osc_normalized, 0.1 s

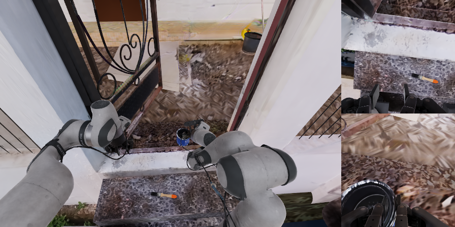R 596 -206 236, 70 15 -70, 20 -98 0, 19. L 376 190 370, -1 -4 -100, 13 -99 4, 47. Camera -83 -32 1122, 70 -5 -71, -6 -100 0

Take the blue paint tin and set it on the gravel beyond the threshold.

[0.034, -0.058, -0.001, 0.000, 0.001, -0.021, 1.00, -0.036, 0.050, 0.028, 0.007, -0.035, -0.014, -0.04]
